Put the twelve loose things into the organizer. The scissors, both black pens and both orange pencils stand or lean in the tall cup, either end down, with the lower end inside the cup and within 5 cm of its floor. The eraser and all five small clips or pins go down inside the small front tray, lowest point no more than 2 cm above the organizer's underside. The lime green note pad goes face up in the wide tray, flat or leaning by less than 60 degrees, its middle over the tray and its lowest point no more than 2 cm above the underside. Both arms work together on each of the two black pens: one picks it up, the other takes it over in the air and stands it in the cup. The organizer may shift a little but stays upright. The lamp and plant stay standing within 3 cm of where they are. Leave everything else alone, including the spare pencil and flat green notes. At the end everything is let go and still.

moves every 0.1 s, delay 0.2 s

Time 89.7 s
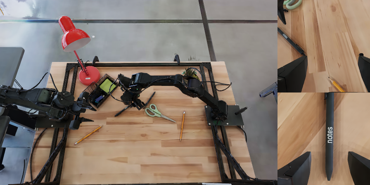C565 R489748344471592475436500576037 L445714316575566491487502401051

R499503499
R500504499500501500500
R499504499
R500504500
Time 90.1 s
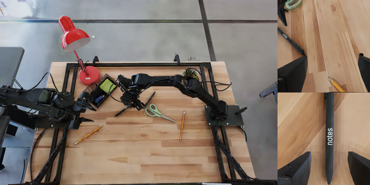C565 R489750343471592475436500577037 L445714316575566491487502401051

R500503500
R500504501
R499503501
R500504500
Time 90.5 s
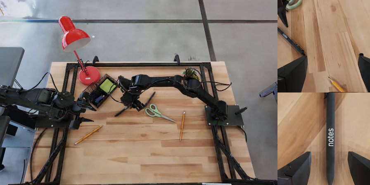C565 R489751343470592476436500577037 L445714316575566491487502401051

R501505501
R501505499
R500504501
R500504501
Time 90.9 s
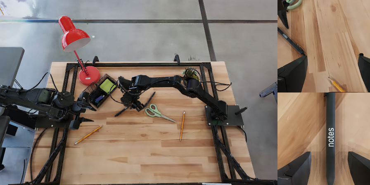C565 R489753343470592476436500577037 L445714316575566491487502401051

R500505500
R500505500
R500505500
R500500500
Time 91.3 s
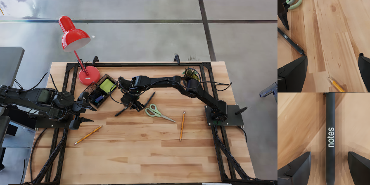C565 R489754343470592476436500577037 L445714316575566491487502401051

R500500500
hold
hold
hold
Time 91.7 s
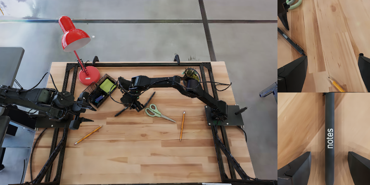C565 R488754343470592476436500577037 L445714316575566491487502401051

hold
R501501500500500500463
R500499500500500501463
R501501500500500500477
R500500500500500500492
